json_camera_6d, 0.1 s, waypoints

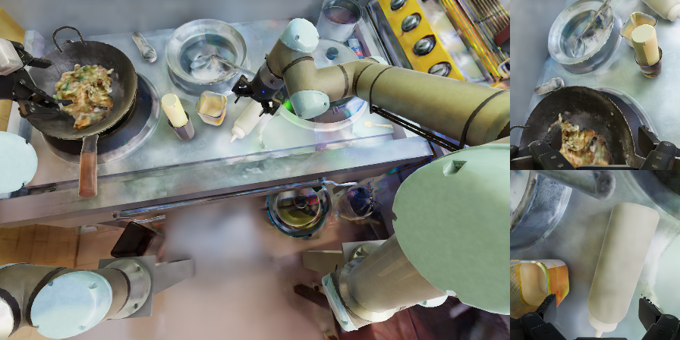R -21 -206 753, -38 24 89, 86 45 25, 86. L -435 -189 504, 11 -25 96, 38 90 19, 82. Camera 753, 4 -33 -94
{"right": {"position": [-0.021, -0.206, 0.753], "rotation": [0.337, -0.862, 0.378, 0.859, 0.446, 0.251], "gripper": 0.086}, "left": {"position": [-0.435, -0.189, 0.504], "rotation": [0.917, -0.344, -0.201, 0.382, 0.904, 0.194], "gripper": 0.082}}

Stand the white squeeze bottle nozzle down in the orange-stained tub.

{"right": {"position": [0.012, -0.216, 0.776], "rotation": [0.456, -0.731, 0.507, 0.784, 0.600, 0.161], "gripper": 0.087}, "left": {"position": [-0.435, -0.189, 0.504], "rotation": [0.918, -0.340, -0.204, 0.379, 0.905, 0.195], "gripper": 0.082}}
